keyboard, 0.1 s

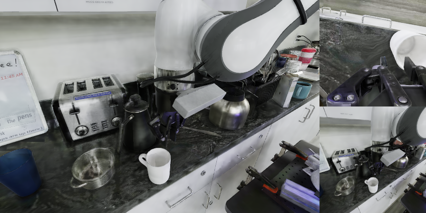R 18 311 348, -3 100 -2, -76 -4 -65, 32. Camera 434, -1 49 87, 100 3 0

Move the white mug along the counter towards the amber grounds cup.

> w1
